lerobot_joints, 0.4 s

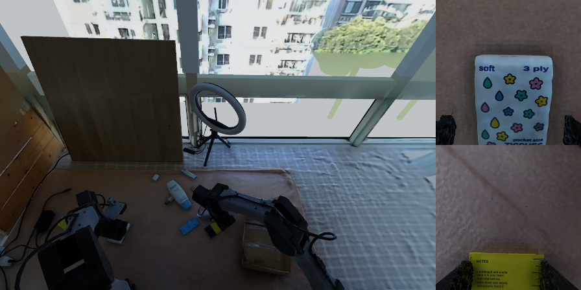R joints 52 135 106 -66 13 108, 294 6 16, 12 -20 -97, -83 -55 1, 49. L joints 32 89 48 -40 8 44, 249 437 43, 21 -3 -98, -23 -97 -2, 77. Camera -89 73 902, 68 -4 -73, -3 -100 3
{"right_j1.pos": 52.0, "right_j2.pos": 135.0, "right_j3.pos": 106.4, "right_j4.pos": -66.0, "right_j5.pos": 12.8, "right_j6.pos": 108.3, "right_grip.pos": 52, "left_j1.pos": 31.5, "left_j2.pos": 88.6, "left_j3.pos": 48.2, "left_j4.pos": -40.0, "left_j5.pos": 7.5, "left_j6.pos": 44.0, "left_grip.pos": 82}

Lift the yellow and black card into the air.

{"right_j1.pos": 54.3, "right_j2.pos": 128.1, "right_j3.pos": 115.9, "right_j4.pos": -78.2, "right_j5.pos": 13.0, "right_j6.pos": 102.9, "right_grip.pos": 48, "left_j1.pos": 28.3, "left_j2.pos": 70.7, "left_j3.pos": 50.2, "left_j4.pos": -49.5, "left_j5.pos": 18.8, "left_j6.pos": 43.5, "left_grip.pos": 82}
